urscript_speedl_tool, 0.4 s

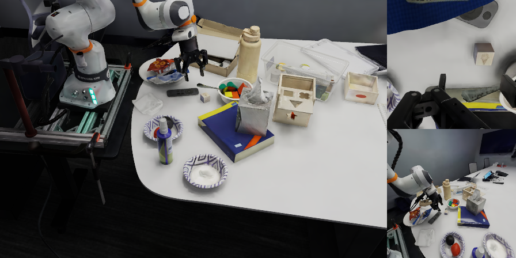R 5 854 1210, 17 93 -32, 87 0 49, 69. Camera 969, 0 69 73, 100 0 0

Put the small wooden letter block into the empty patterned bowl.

speedl(in_tool([-0.001, 0.025, 0.018, -0.01, -0.04, -0.05]), a=5)
rq_move(54)
